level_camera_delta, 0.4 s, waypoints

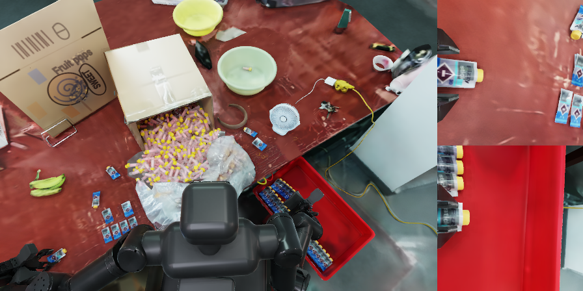R 457 1415 389, 43 83 36, 63 1 -78, 19. L -728 1254 114, 38 85 37, 66 3 -75, 49. Camera 1282, -1 88 47, 100 1 0

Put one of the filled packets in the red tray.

R499526494498499500490 L505509506500500500460
